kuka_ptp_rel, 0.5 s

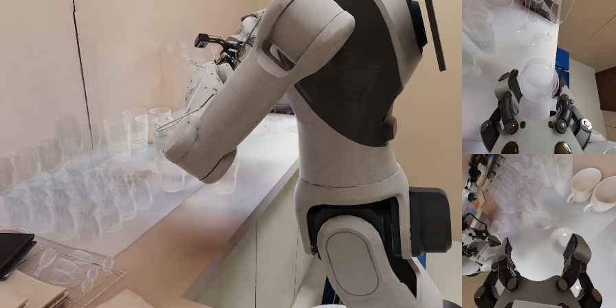R joints -144 22 134 -76 32 -45 43, 493 -341 231, 34 72 -61, 64 -65 -42, 108. L joints 43 -80 -26 -101 30 -3 -43, 297 -223 196, 3 -90 -43, -92 -19 34, 70. Camera -185 946 509, 39 -85 -35, -91 -41 -1

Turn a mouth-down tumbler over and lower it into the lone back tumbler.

R: PTP_REL {A1 0.54, A2 -8.46, A3 0.11, A4 -8.54, A5 14.58, A6 3.50, A7 0.38}
R: GRIP(108.2)
L: PTP_REL {A1 4.55, A2 2.73, A3 -7.81, A4 3.08, A5 -8.11, A6 -10.40, A7 9.84}
L: GRIP(48.9)
